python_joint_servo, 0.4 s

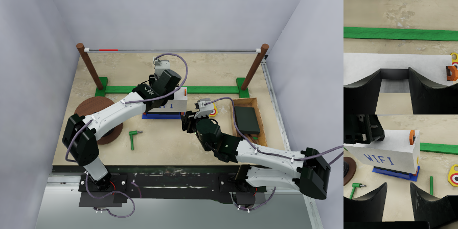R joints 63 60 33 10 39 24, 240 -57 193, 90 36 -24, 31 -92 -22, 40. L joints -47 95 83 -34 -36 -32, 357 47 204, 81 -1 -59, -1 -100 1, 46. Camera -171 11 957, 48 -1 -88, 0 -100 1
right.servo_j([1.098, 1.054, 0.579, 0.174, 0.689, 0.412])
right.gripper.move(0.040)
left.servo_j([-0.819, 1.663, 1.451, -0.586, -0.624, -0.557])
left.gripper.move(0.046)

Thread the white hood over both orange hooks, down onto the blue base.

left.servo_j([-0.809, 1.667, 1.396, -0.539, -0.621, -0.554])
left.gripper.move(0.000)
